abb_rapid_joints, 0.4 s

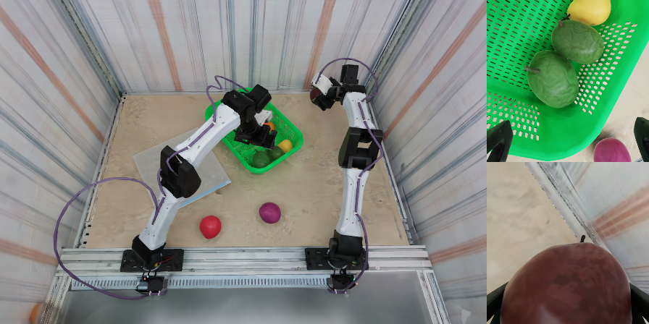R joints -8 150 139 -38 -24 -58, 655 -323 91, 65 33 -69, 71 -58 39, 75. L joints -41 135 141 -81 12 -18, 358 -58 159, 5 -33 -94, -42 -87 28, 90. Camera -165 3 956, 49 0 -87, -1 -100 0
T_ROB_R: MoveAbsJ [-7.7,149.9,138.6,-37.6,-24.4,-57.8], vmax, fine, tool0;
T_ROB_R: g_MoveTo 75.2;
T_ROB_L: MoveAbsJ [-41.2,134.9,140.7,-80.6,12.4,-18.0], vmax, fine, tool0;
T_ROB_L: g_MoveTo 90.5;

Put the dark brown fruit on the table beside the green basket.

T_ROB_R: MoveAbsJ [-7.5,150.1,139.4,-40.1,-26.0,-58.8], vmax, fine, tool0;
T_ROB_R: g_MoveTo 70.1;
T_ROB_L: g_MoveTo 90.0;
